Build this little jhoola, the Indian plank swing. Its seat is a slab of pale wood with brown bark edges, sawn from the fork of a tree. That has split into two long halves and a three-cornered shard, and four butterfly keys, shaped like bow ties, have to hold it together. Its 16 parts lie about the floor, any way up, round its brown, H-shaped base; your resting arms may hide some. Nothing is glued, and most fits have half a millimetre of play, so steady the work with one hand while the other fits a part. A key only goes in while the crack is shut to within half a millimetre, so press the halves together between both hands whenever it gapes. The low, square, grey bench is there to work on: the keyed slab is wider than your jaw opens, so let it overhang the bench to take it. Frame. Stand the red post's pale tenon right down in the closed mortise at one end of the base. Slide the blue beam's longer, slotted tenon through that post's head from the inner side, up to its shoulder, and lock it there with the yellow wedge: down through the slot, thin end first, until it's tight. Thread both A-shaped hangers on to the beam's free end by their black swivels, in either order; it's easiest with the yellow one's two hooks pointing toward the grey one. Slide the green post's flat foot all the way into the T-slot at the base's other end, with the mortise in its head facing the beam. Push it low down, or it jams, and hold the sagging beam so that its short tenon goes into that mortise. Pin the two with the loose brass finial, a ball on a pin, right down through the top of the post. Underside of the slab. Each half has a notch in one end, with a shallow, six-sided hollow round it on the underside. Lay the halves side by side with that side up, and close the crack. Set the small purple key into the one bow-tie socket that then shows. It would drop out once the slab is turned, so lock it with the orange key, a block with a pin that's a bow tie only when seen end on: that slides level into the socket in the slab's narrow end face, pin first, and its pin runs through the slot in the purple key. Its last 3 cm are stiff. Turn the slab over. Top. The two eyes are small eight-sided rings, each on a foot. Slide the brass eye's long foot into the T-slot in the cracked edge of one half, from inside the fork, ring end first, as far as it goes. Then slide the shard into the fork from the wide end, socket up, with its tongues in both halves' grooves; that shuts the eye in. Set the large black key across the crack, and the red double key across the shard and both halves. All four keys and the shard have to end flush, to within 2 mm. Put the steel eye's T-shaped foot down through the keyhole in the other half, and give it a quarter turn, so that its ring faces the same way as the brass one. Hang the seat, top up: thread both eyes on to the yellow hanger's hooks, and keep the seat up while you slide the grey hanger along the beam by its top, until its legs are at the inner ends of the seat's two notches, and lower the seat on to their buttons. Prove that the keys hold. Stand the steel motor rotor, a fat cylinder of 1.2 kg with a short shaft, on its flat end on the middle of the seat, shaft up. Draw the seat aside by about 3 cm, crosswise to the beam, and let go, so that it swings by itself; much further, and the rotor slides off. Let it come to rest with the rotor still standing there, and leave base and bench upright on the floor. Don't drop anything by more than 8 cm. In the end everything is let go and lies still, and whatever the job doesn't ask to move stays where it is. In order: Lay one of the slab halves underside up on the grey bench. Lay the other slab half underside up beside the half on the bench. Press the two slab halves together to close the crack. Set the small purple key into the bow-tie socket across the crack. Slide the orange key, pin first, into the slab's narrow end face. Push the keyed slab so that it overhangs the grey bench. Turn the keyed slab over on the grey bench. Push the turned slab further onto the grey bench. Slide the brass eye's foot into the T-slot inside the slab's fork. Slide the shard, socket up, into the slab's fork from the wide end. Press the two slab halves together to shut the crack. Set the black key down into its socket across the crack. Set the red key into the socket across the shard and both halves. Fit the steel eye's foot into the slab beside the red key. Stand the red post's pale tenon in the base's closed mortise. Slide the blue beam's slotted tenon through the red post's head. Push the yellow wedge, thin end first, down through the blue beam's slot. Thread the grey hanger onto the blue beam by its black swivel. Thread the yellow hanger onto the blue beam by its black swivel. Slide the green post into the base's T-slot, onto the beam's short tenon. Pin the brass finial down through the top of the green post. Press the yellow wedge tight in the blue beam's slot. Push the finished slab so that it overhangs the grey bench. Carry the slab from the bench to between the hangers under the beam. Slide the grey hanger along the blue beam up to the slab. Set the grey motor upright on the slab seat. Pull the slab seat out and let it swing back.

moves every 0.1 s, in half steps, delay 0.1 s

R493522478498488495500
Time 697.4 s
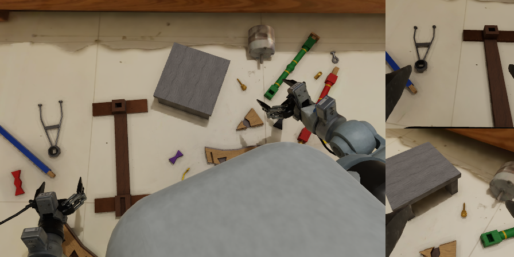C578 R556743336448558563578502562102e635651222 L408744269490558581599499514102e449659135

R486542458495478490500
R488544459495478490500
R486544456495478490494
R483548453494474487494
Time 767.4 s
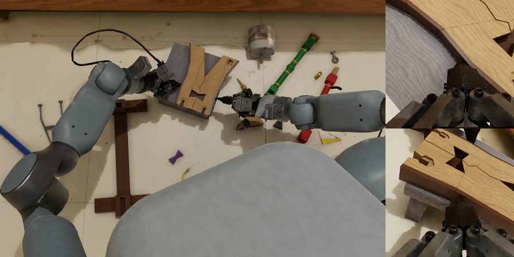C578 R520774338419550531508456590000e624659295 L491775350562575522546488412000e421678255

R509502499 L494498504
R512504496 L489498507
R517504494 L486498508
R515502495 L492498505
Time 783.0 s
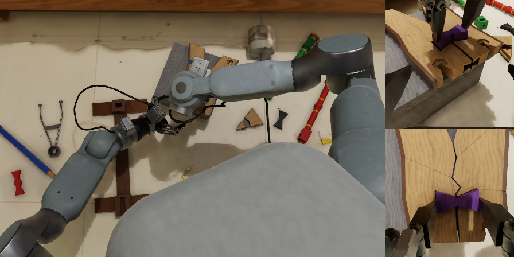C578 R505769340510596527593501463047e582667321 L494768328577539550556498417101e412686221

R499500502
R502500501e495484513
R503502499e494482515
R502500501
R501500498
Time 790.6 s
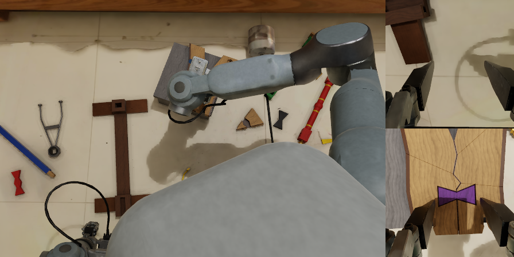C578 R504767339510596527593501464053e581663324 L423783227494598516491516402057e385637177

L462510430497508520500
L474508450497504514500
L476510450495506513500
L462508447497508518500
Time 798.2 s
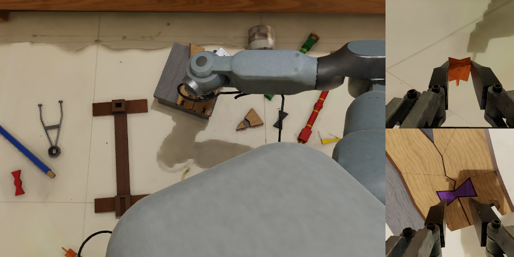C578 R505765339495599513572513432024e595666316 L407787210470592525445505416023e408642147

R501498496495514509500 L531492543502514494490
R501500498495512509491 L528492545502514494490
R500498496491516512492e519528460 L541494550500518494490
R503498499493520512494e521536450 L546490564505520493490
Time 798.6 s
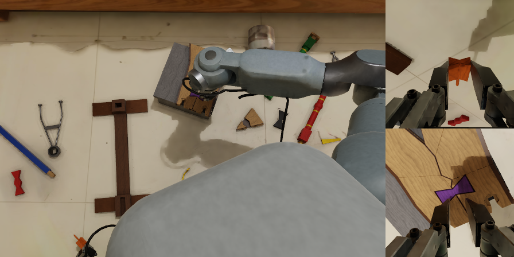C578 R505764339489599510563514423017e599669311 L415786219477593528436508424023e407643149

R502500494495514509500 L531492543504512495490
R500500494495514509494 L531492542502512494490
R499498497494518511494 L541492550502516494490
R503498497491520512500e513534449 L548490565505518493490
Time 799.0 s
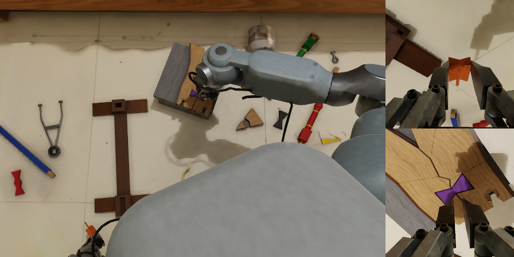C578 R505764338483598507552515416009e602674304 L422785228485594532428511431023e406646151

R503498499495512509500e504538450 L533494542503510497490
R500500494495514509495 L531492543503510497490
R498498495492518510500 L543492550504514495490
R498498495491520514500e504532448 L548488565506518496490
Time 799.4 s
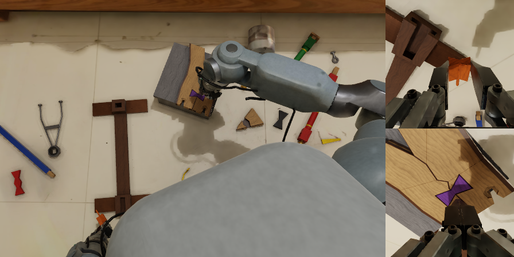C578 R506763338478597505542514410000e604679296 L430784237491593534422515439023e407651153

R500500500495512509500e497534450 L531492542503512497490
R501502492495514509500 L531492542503510497490
R499498497493518512500 L539492551503514497490
R501498496491520514500 L549490563506518496490
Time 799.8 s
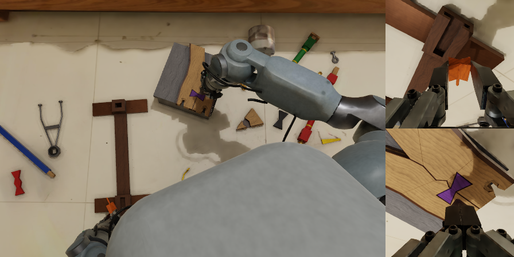C578 R506763338472596504531513406000e604684288 L438783245496593537417518447023e408656155

R501498498495514507500e487532450 L529492543505512498490
R499498497495514507500e479538443 L530492541505510498490
R493496491491518514500 L539492549504516500490
R503498497491520514500 L549490563505518498490
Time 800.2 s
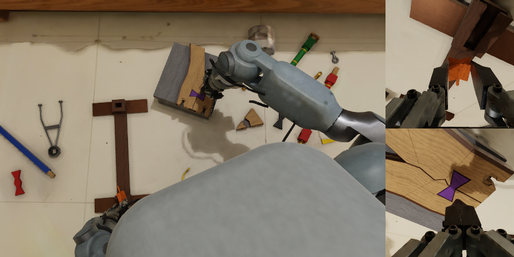C578 R506762338466594504519511402000e603689279 L445781254502592540412521456023e410662158

R503500499495514509500e484522456 L531492542503512499490
R500500496495514509500e476528449 L529492543504512500490
R496496494493518512500 L539494549504516501490
R501498496493520512500 L550490561506518500490
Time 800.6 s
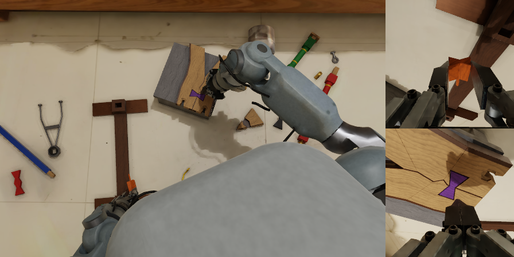C578 R507762338460591504507508401000e601692271 L453780263507591541408522466023e411668162

R501498498495512509500 L530494541504512500490
R496506499495512509500e467522458 L528494540504512501490
R491512501494516511500e454530446 L536494547505518504490
R490518492491520512500 L550490561506520502490
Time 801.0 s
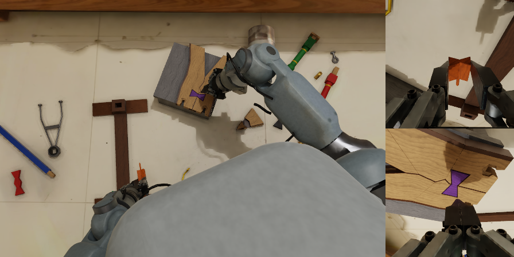C578 R506761338454589506496505400000e598695264 L461779272511590543405522477023e414674167

R499512497493514506500 L528494538504514501490
R492518499497506503500 L529494543505514504490
R485526501e466514487 L536496547504518506490
R478532501e462516488 L550490561507522505490e492528567
